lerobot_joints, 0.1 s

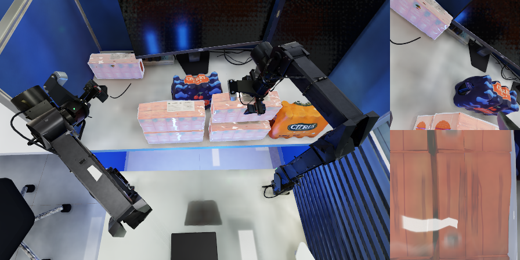R joints 22 84 87 -82 -13 -70, 257 -163 207, 4 28 -96, 100 2 4, 69. L joints 45 41 68 -68 46 -11, 213 322 317, 85 -15 -51, 23 -76 61, 88. Camera -181 38 828, 47 -2 -88, -3 -100 1
{"right_j1.pos": 21.9, "right_j2.pos": 84.5, "right_j3.pos": 87.3, "right_j4.pos": -81.9, "right_j5.pos": -13.1, "right_j6.pos": -69.6, "right_grip.pos": 79, "left_j1.pos": 45.4, "left_j2.pos": 41.4, "left_j3.pos": 67.9, "left_j4.pos": -67.9, "left_j5.pos": 46.5, "left_j6.pos": -11.4, "left_grip.pos": 100}

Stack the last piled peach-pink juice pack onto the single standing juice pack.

{"right_j1.pos": 21.9, "right_j2.pos": 84.6, "right_j3.pos": 87.3, "right_j4.pos": -85.6, "right_j5.pos": -13.1, "right_j6.pos": -69.6, "right_grip.pos": 57, "left_j1.pos": 45.4, "left_j2.pos": 41.4, "left_j3.pos": 67.9, "left_j4.pos": -67.9, "left_j5.pos": 46.5, "left_j6.pos": -11.4, "left_grip.pos": 100}
